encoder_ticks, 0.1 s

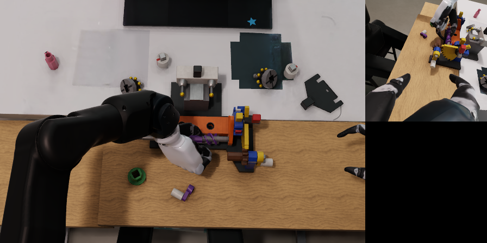R joints -31 -59 21 17 17 -25 39, 426 -295 184, -14 82 -55, 96 26 15, 58, tips 11 85 165, 13 159 178, -5 101 117, -19 108 113, -38 117 111. L joints -93 18 -121 28 116 -4 51, 470 -10 53, 63 -46 -62, -70 0 -72, 28, tips 10 103 158, 11 156 162, 26 112 111, 34 109 111, 57 108 108. Camera 119 -9 1117, 35 3 -94, 10 -100 0
1691,1372,2282,2243,2241,1768,2495,58,11,85,165,13,159,178,-5,101,117,-19,108,113,-38,117,111,992,2248,668,2366,3367,2000,2629,28,10,103,158,11,156,162,26,112,111,34,109,111,57,108,108

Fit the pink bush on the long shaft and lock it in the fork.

1691,1372,2282,2243,2241,1768,2495,64,11,86,165,13,158,178,-5,101,117,-19,108,113,-38,117,111,962,2311,662,2227,3383,1983,2530,34,10,103,158,11,155,162,26,113,111,34,109,111,57,108,108
